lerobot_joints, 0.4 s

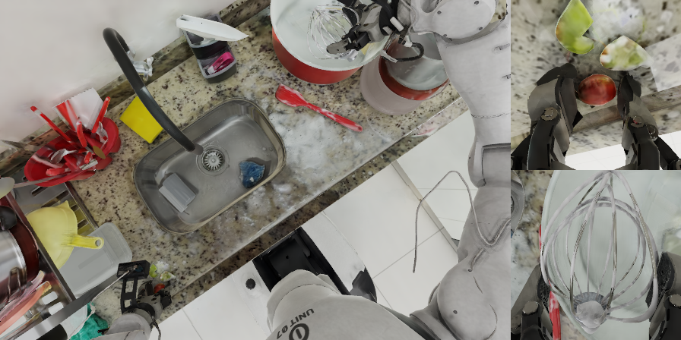R joints -29 -26 61 -76 -7 -25 76, 538 -424 360, 53 39 -75, 49 -87 -10, 91. L joints 79 -6 -66 -133 14 20 -69, 266 310 198, 12 -5 -99, -43 -90 -1, 35. Camera 355 -72 937, 5 -3 -100, -56 -83 0
{"right_j1.pos": -29.0, "right_j2.pos": -25.7, "right_j3.pos": 60.7, "right_j4.pos": -76.4, "right_j5.pos": -6.6, "right_j6.pos": -25.0, "right_j7.pos": 75.8, "right_grip.pos": 76, "left_j1.pos": 79.3, "left_j2.pos": -6.1, "left_j3.pos": -65.8, "left_j4.pos": -133.1, "left_j5.pos": 13.8, "left_j6.pos": 19.6, "left_j7.pos": -69.2, "left_grip.pos": 29}

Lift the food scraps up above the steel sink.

{"right_j1.pos": -20.2, "right_j2.pos": -33.2, "right_j3.pos": 52.2, "right_j4.pos": -59.6, "right_j5.pos": -9.8, "right_j6.pos": -33.3, "right_j7.pos": 75.2, "right_grip.pos": 70, "left_j1.pos": 79.3, "left_j2.pos": -5.9, "left_j3.pos": -65.8, "left_j4.pos": -133.2, "left_j5.pos": 13.7, "left_j6.pos": 19.6, "left_j7.pos": -69.0, "left_grip.pos": 22}
